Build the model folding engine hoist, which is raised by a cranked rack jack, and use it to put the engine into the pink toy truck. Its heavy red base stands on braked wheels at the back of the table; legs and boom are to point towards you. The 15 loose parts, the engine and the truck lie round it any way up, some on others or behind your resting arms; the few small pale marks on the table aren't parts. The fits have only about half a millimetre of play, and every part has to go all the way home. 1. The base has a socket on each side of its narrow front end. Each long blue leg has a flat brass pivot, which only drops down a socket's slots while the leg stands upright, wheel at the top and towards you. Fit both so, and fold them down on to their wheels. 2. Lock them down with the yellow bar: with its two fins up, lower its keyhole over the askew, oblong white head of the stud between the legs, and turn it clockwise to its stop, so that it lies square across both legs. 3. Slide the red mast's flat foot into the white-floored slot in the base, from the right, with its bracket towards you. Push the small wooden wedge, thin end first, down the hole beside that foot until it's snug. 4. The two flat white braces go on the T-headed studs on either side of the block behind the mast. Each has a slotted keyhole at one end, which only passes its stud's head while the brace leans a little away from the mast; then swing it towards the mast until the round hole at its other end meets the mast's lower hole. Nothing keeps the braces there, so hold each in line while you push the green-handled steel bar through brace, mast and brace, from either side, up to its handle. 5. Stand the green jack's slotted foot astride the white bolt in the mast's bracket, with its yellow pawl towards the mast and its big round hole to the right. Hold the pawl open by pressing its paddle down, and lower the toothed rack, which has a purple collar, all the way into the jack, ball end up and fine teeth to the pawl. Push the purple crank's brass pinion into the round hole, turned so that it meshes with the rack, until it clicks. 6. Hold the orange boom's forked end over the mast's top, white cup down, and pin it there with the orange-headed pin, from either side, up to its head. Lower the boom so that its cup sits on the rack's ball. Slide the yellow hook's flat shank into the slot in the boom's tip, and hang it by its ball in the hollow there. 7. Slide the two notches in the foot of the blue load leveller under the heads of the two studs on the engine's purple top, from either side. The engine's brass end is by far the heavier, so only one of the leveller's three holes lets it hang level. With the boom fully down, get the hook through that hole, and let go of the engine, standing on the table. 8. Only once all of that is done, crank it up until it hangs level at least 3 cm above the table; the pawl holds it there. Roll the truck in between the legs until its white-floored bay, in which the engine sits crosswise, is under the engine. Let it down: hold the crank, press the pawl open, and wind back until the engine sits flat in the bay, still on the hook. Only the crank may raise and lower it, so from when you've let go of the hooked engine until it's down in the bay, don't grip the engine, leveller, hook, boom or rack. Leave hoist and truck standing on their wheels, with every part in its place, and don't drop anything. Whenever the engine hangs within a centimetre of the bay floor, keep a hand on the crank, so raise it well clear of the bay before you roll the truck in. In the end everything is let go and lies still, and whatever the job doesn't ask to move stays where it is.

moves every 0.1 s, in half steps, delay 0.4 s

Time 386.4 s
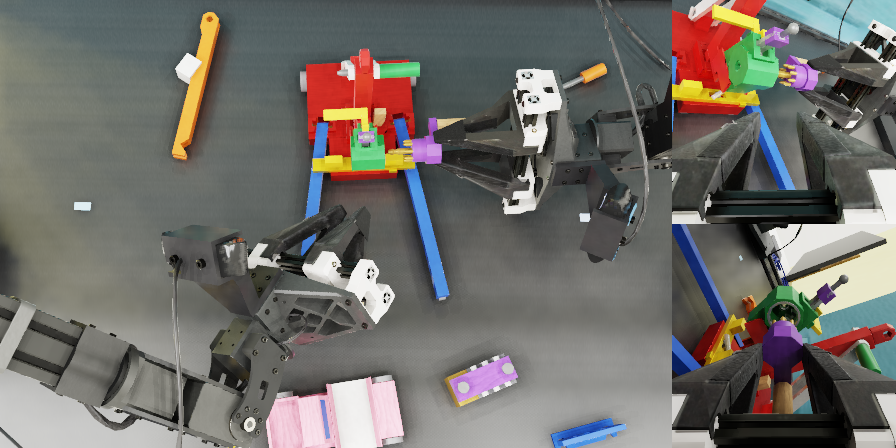C575 R518671314400502494496407536025 L499664298548526584576440475023

R495500496494502502490
R499498498493502500490
R501498497494500502490
R499496498494502502490
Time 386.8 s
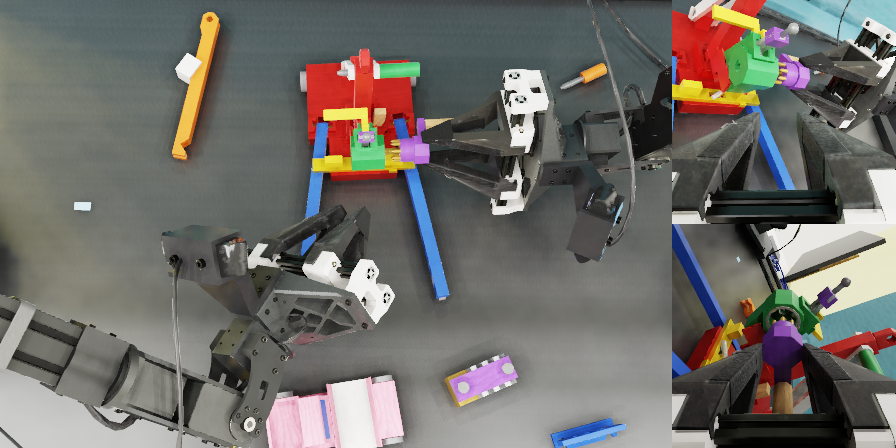C575 R516671314400501494497407536025 L499664298548526584576440475023

R501496497492500503490
R502498499494502502490
R502498496
hold
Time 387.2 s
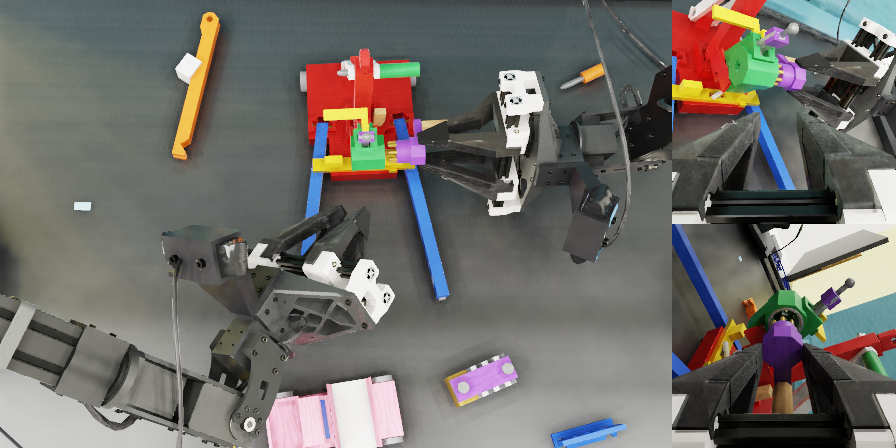C575 R515671314400502494496407536025 L499664298548526584576440475023

R502502496
R503502498
hold
hold
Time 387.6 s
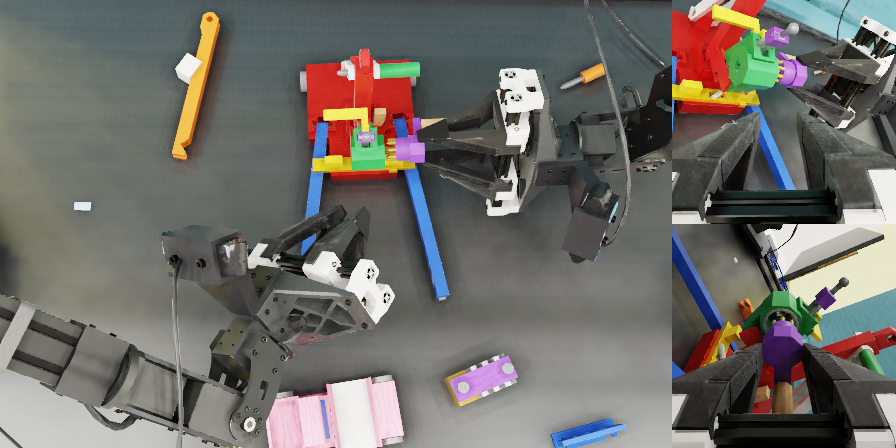C575 R515670314400501495497408538025 L499664298548526584576440475023

hold
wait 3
R498500501
R494500502502498499490
R490500499
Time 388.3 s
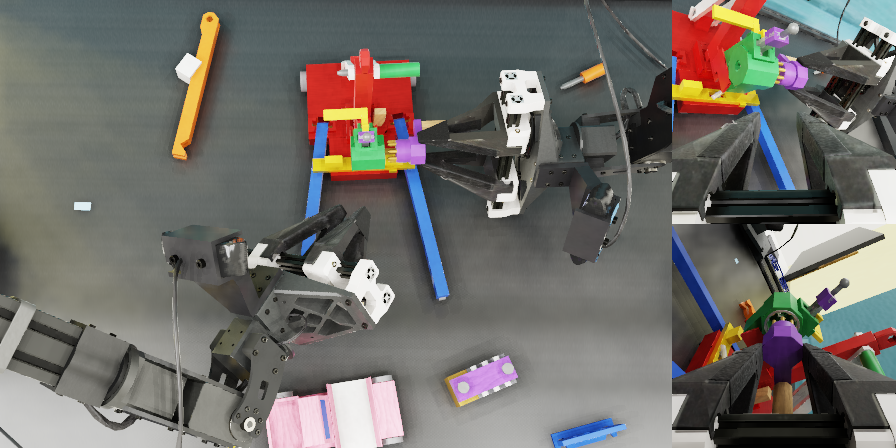C575 R515670314400501495497408539025 L499664298548526584576440475023

R488500500
R487498499
R488496503
R488496503
R489496505
R489498505
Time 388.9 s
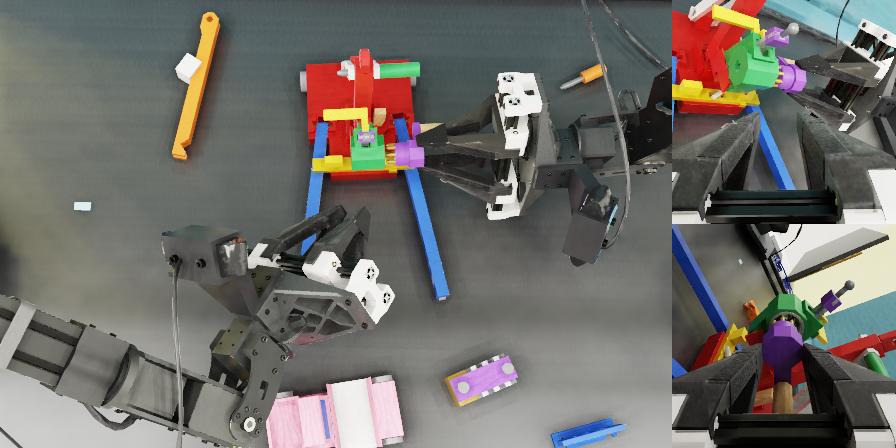C575 R515671313400502494496408539025 L499664298548526584576440475023

R489498505
R490500507
R489498502
R489500498
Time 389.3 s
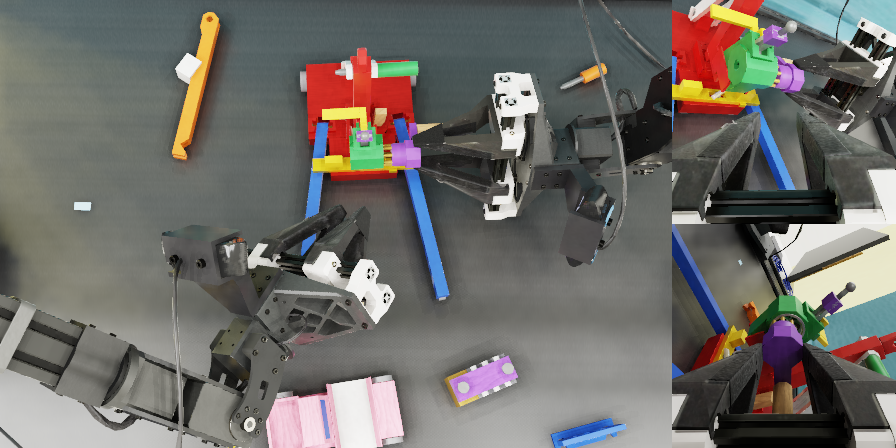C575 R514671313400502495496408539025 L499664298548526584576440475023

R489498498
R487494499
R487494499
R486494500
R486492500
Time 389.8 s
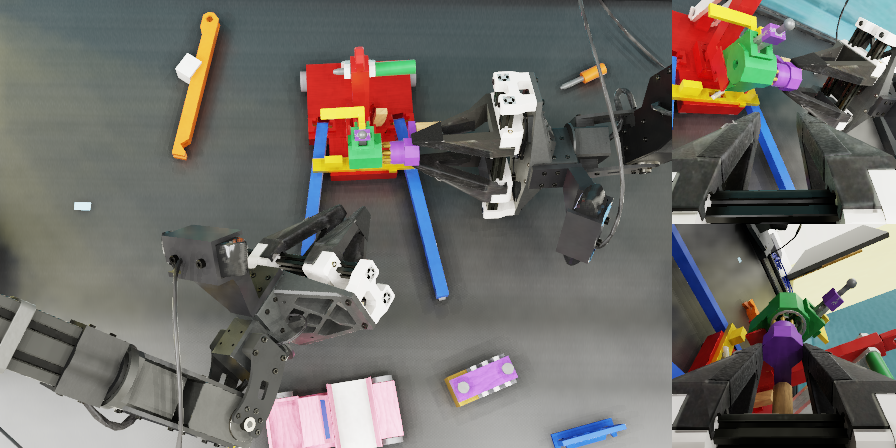C575 R514671314400502495496408539025 L499664298548526584576440475023

R487494502
R484494498
R485494495
R485494495
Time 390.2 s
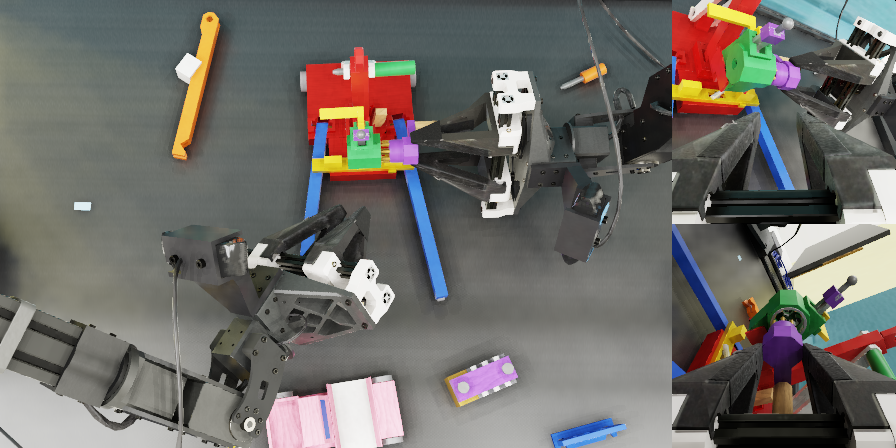C575 R513671314400502496496408540025 L499664298548526584576440475023

R486496497
R486494497
R486494497
R489494498
R494498499
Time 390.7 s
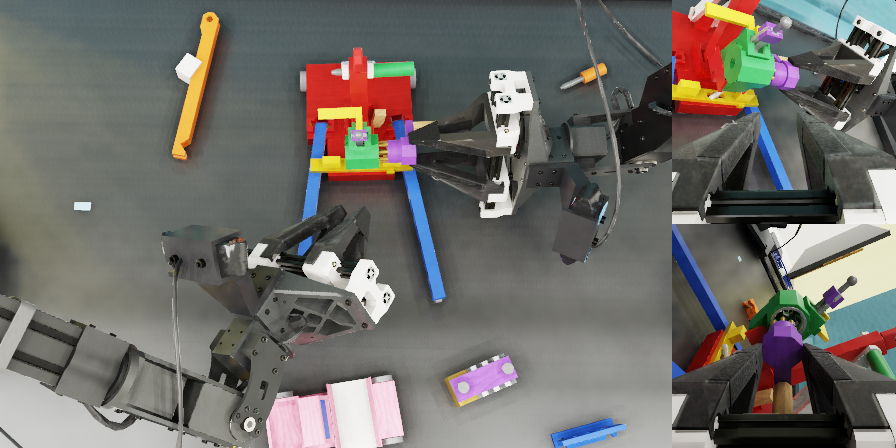C575 R513671314400502496496408539025 L499664298548526584576440475023

hold
hold
hold
hold
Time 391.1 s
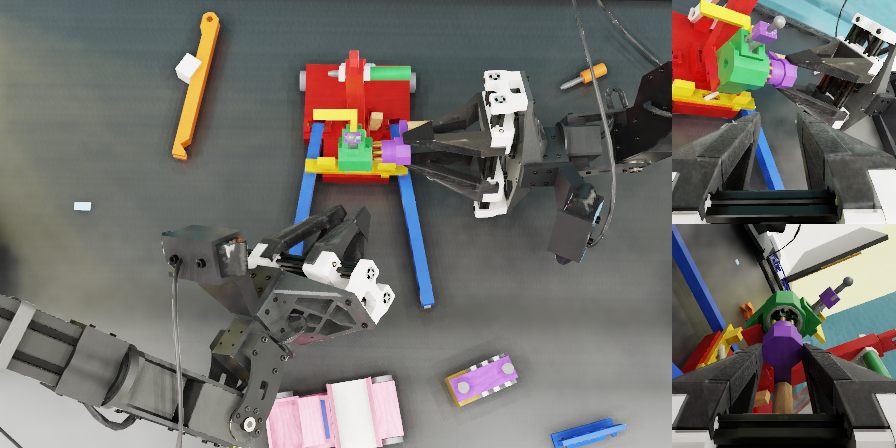C575 R511671314400502495497408539025 L499664298548526584576440475023

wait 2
R498498497496506498490
R493496493495514496490
R493496490494518494490
R501496494496512493490
R506498498498506497490
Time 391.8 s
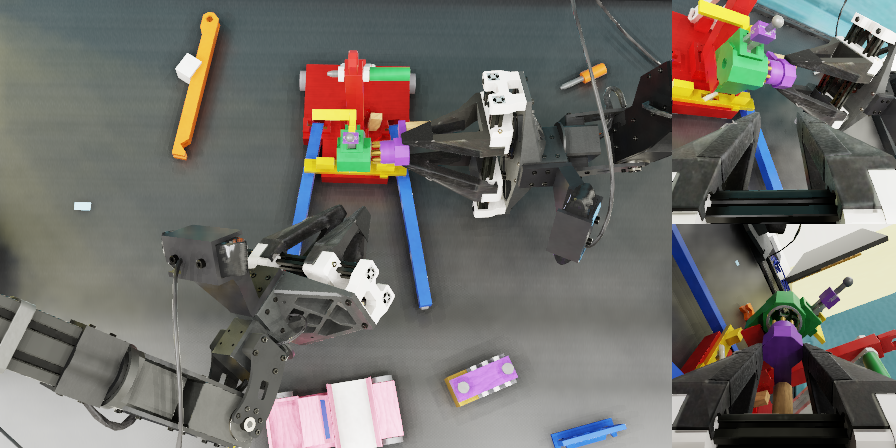C575 R511671313400502495496408539025 L499664298548526584576440475023

R509498499
R507498500
R509498499
R509498499
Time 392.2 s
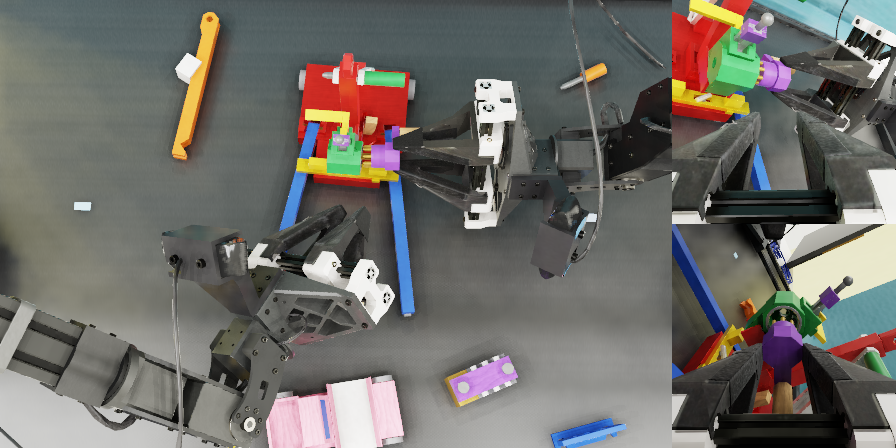C575 R509670312400504501497409541025 L499664298548526584576440475023

R507500500
R504500502
R504502502
hold
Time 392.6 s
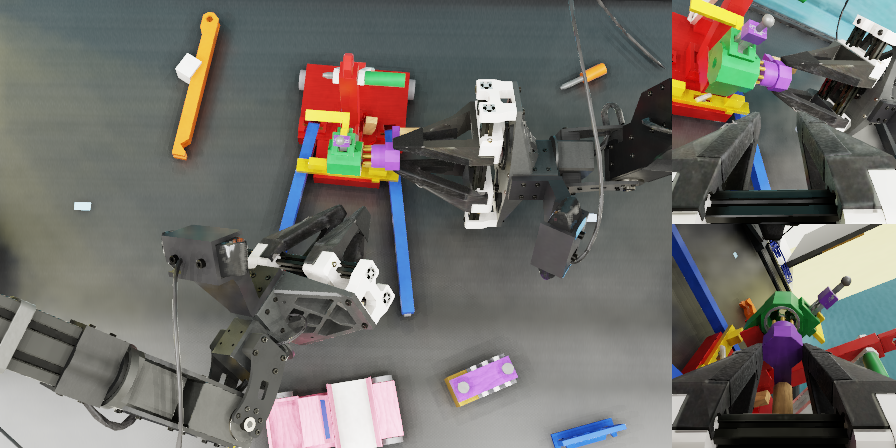C575 R509670312400504502497409541025 L499664298548526584576440475023

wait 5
R496502498503506501490
R492504495506512501490
R491506489507512503490
R492510488503506501490
R495508492
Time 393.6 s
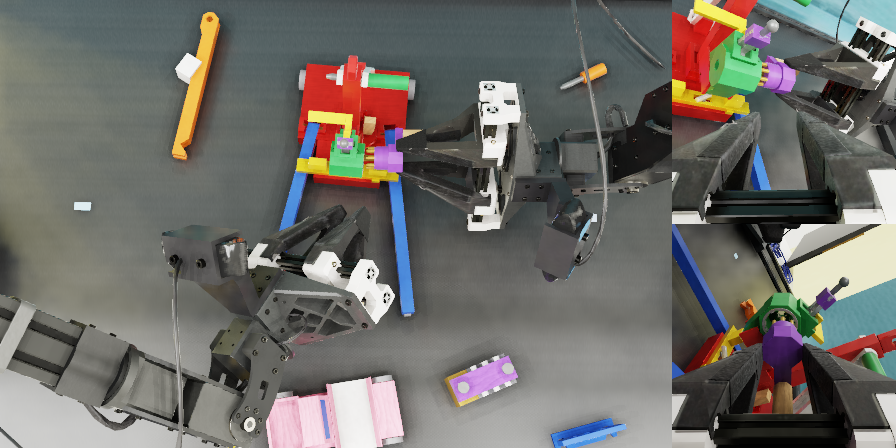C575 R510670312400504503497409542025 L499664298548526584576440475023

R498508494
R498510494
R497508495
R497508495
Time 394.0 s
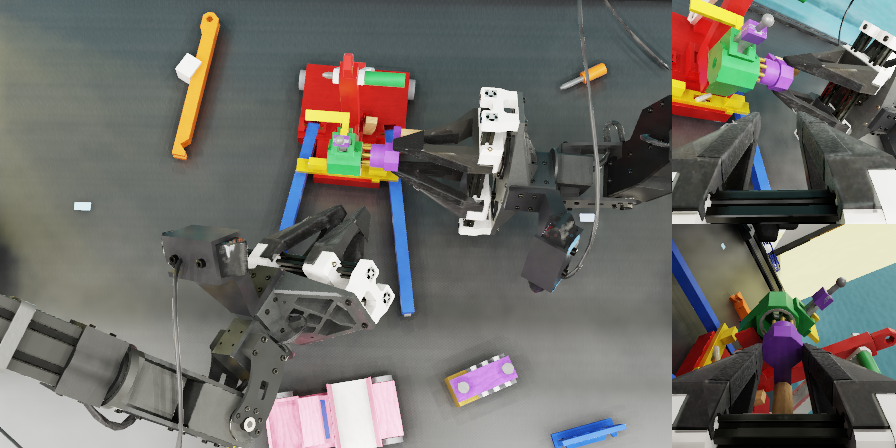C575 R509669312400502509502408540025 L499664298548526584576440475023

R498506497
R498504497
R498502497
hold
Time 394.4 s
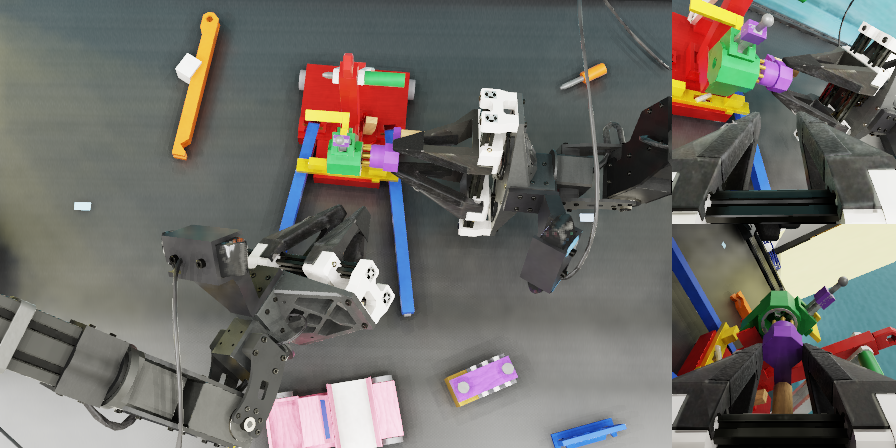C575 R509670312400502509502408540025 L499664298548526584576440475023

hold
hold
hold
hold
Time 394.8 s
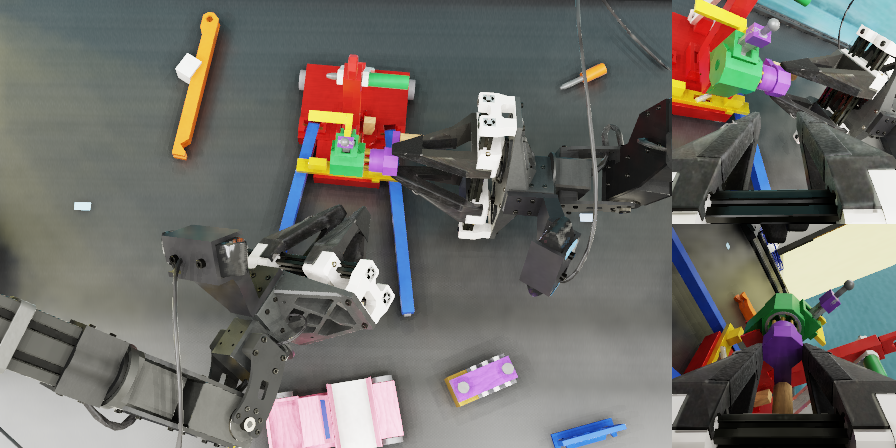C575 R509671311400503509501408540025 L499664298548526584576440475023

R497500502
R494500502
R494498502
R495498503
R497500502
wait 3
